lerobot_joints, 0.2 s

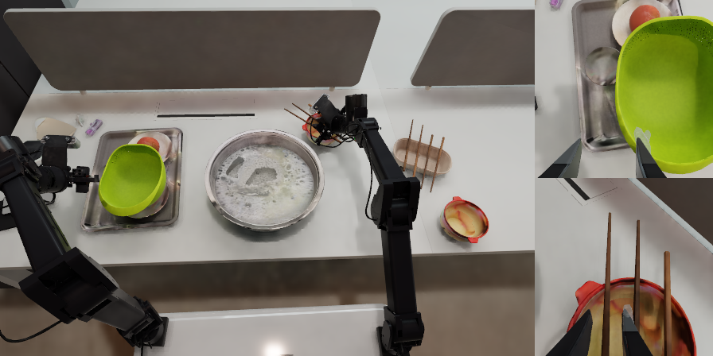R joints 8 149 137 -29 -28 -37, 649 -131 98, 58 54 -61, 78 -60 20, 25. L joints 42 88 88 -62 23 37, 316 499 227, 57 0 -82, 1 -100 0, 43. Camera -97 24 915, 54 1 -84, 4 -100 2
{"right_j1.pos": 7.7, "right_j2.pos": 148.5, "right_j3.pos": 136.8, "right_j4.pos": -29.2, "right_j5.pos": -27.5, "right_j6.pos": -37.0, "right_grip.pos": 29, "left_j1.pos": 42.0, "left_j2.pos": 87.6, "left_j3.pos": 87.7, "left_j4.pos": -61.6, "left_j5.pos": 23.0, "left_j6.pos": 36.7, "left_grip.pos": 49}

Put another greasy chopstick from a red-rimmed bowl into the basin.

{"right_j1.pos": 7.9, "right_j2.pos": 148.3, "right_j3.pos": 133.9, "right_j4.pos": -26.3, "right_j5.pos": -27.6, "right_j6.pos": -37.2, "right_grip.pos": 23, "left_j1.pos": 42.0, "left_j2.pos": 87.6, "left_j3.pos": 87.7, "left_j4.pos": -61.6, "left_j5.pos": 23.0, "left_j6.pos": 36.7, "left_grip.pos": 50}
